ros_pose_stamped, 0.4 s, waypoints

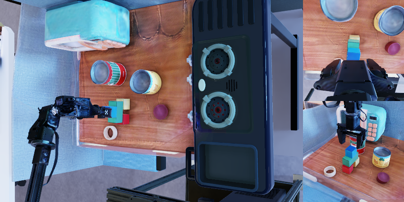R 316 75 116, -4 -1 -100, 7 -100 1, 51. Camera 364 -489 755, -2 53 -85, 3 -85 -53
pose: {position: {x: 0.3161, y: 0.0749, z: 0.1161}, orientation: {x: 0.999, y: 0.035, z: -0.019, w: 0.004}}
gripper: {position: 0.0512}

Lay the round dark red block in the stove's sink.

pose: {position: {x: 0.3174, y: 0.0349, z: 0.1261}, orientation: {x: 0.983, y: 0.169, z: -0.060, w: 0.037}}
gripper: {position: 0.0516}
